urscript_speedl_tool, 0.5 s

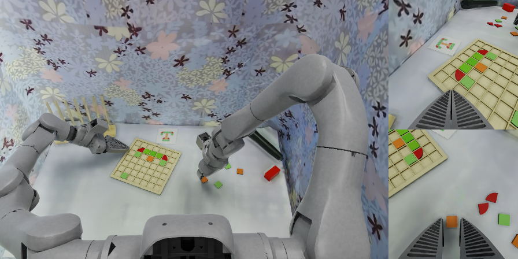R 58 954 596, -14 96 23, 85 0 53, 32. L -276 975 735, 66 71 26, 37 0 -93, 0. Camera 998, 1 75 66, 100 -2 0

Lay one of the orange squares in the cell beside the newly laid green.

speedl(in_tool([-0.010, -0.001, 0.042, 0.00, 0.00, 0.01]), a=5) # right
rq_move(184) # right
speedl(in_tool([0.000, 0.000, 0.000, 0.00, 0.00, 0.00]), a=5) # left
rq_move(255) # left
